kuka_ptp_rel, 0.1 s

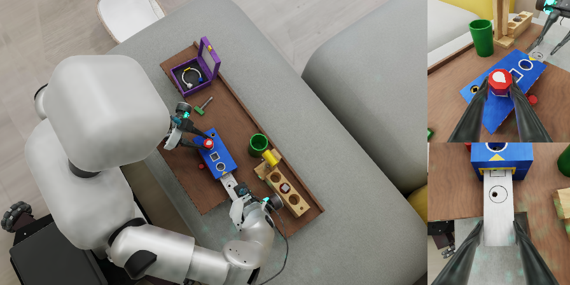R joints -79 -51 120 15 43 31 -17, 256 -158 74, 4 67 -74, 100 -5 0, 36. L joints -9 15 -29 -9 -12 -15 19, 258 8 113, 63 -70 -33, -74 -67 1, 26. Camera 101 -280 1145, 16 26 -95, 85 -53 0

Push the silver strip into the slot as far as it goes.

R: PTP_REL {A1 -0.08, A2 0.71, A3 -0.19, A4 -0.58, A5 1.20, A6 -0.39, A7 1.93}
R: GRIP(34.8)
L: GRIP(20.8)
